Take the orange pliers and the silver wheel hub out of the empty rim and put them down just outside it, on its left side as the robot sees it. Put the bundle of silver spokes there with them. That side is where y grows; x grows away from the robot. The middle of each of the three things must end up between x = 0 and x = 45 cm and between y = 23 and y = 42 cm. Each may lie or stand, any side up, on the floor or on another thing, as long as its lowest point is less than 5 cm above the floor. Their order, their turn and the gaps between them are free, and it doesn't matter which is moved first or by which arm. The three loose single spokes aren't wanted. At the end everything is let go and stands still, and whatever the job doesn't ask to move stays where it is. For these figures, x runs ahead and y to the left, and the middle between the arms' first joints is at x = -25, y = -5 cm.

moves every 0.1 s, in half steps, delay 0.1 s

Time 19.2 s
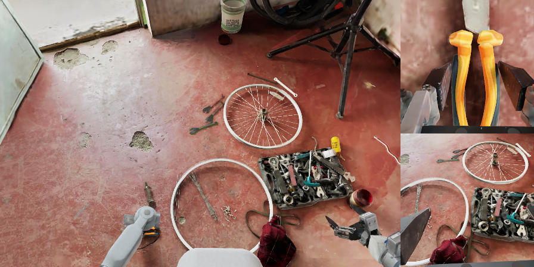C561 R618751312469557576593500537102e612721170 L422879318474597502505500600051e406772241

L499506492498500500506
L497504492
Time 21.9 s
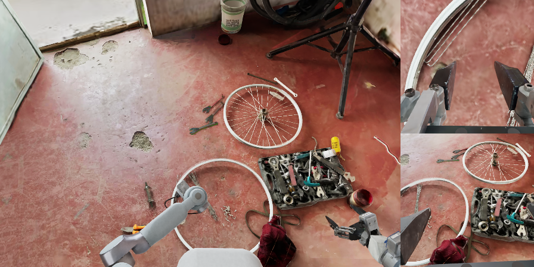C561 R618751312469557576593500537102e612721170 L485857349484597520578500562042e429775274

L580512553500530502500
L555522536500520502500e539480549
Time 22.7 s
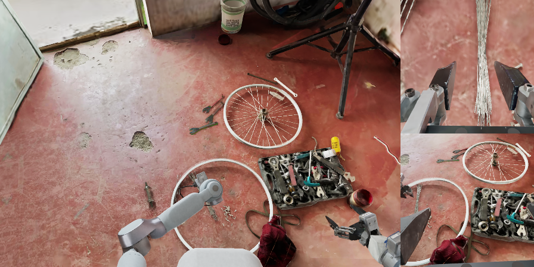C561 R618751312469557576593500537102e612721170 L502861359488597523590501545042e441771287

hold
L503518518
L506536536
L501556538
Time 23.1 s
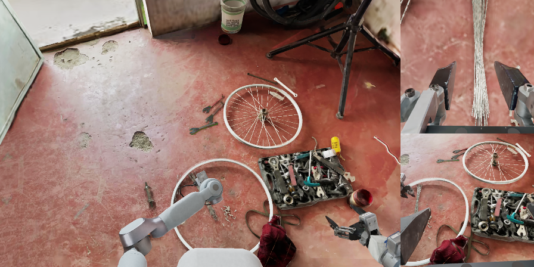C561 R618751312469557576593500537102e612721170 L503864361489597523590500544042e443770288

L490570533
L483568519
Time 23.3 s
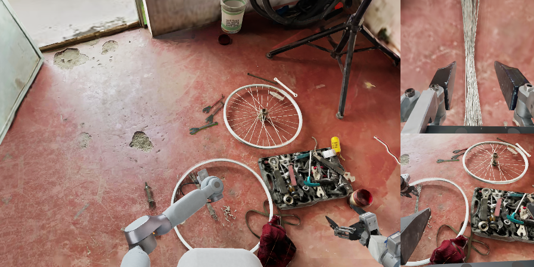C561 R618751312469557576593500537102e612721170 L504869365490597524590499544042e447770290

L483556511
L488536507
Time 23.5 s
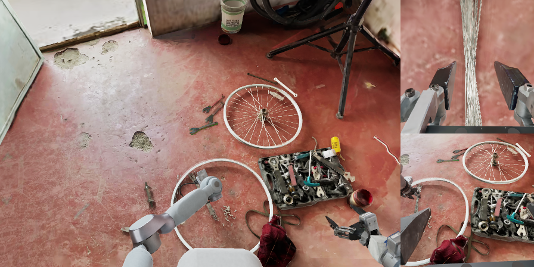C561 R618751312469557576593500537102e612721170 L503875367489597523590500544042e450769290

L492522505
L496510502500498500460e501492512
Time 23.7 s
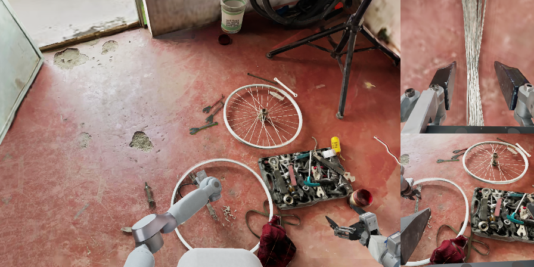C561 R618751312469557576593500537102e612721170 L502879368488597523590500544042e453769291

L498502500500498500460e497492510
L494500502502500502469
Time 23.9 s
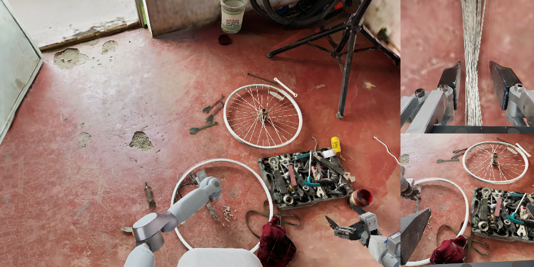C561 R618751312469557576593500537102e612721170 L502880368489597523589500545023e453768292

L496500502502500500486
L496500502500500500486
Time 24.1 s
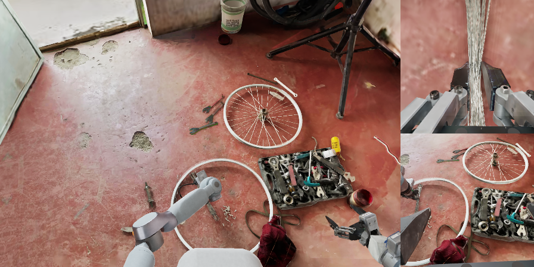C561 R618751312469557576593500537102e612721170 L502880368489597523589500545014e453768292

L496500502500500500486
L493496482498500500490
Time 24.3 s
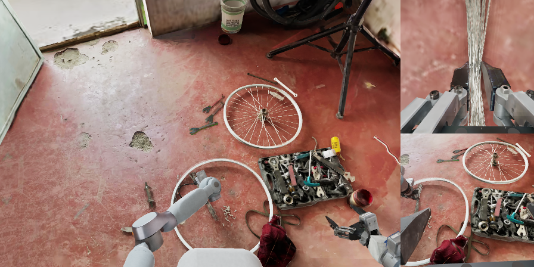C561 R618751312469557576593500537102e612721170 L502880368489597523589500545014e452768292

L487492463496498498490
L484494445
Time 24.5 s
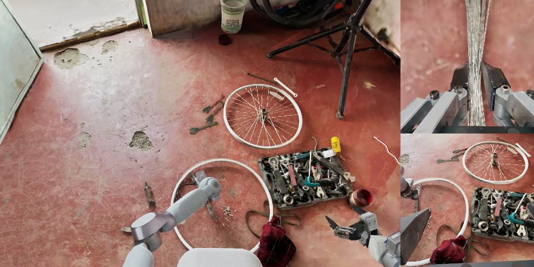C561 R618751312469557576593500537102e612721170 L500879366488597522589501545014e450769291

L486496439
L487498433
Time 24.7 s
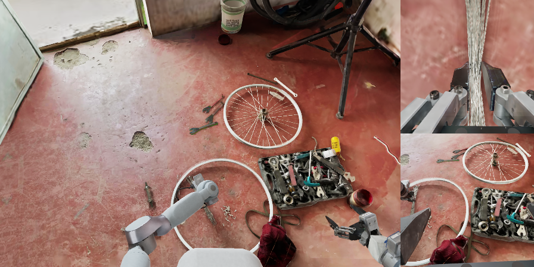C561 R618751312469557576593500537102e612721170 L498879361488597521589501546014e445770288

L487498431
L487494433
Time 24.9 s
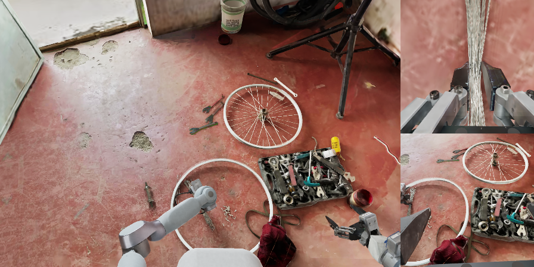C561 R618751312469557576593500537102e612721170 L496879354488597521589501546014e440772284

L487492435
L495462454
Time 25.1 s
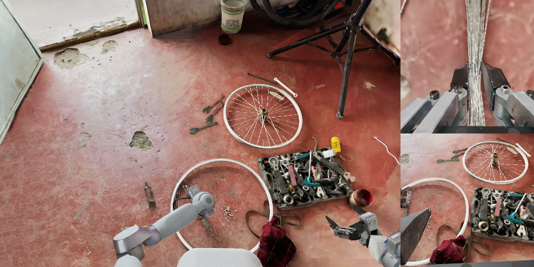C561 R618751312469557576593500537102e612721170 L494879347488597521589501546014e435773281

L500436470
L508424493506502498490
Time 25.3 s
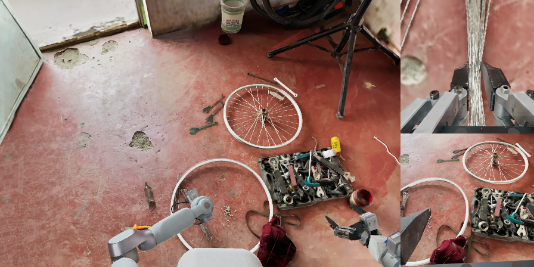C561 R618751312469557576593500537102e612721170 L492877343488597520589502546014e431773278

L508428499506502500490
L506458500
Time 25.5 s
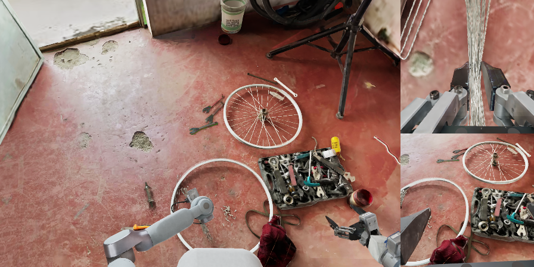C561 R618751312469557576593500537102e612721170 L492868341488597522589501545014e428772278

L506482506
L500496502
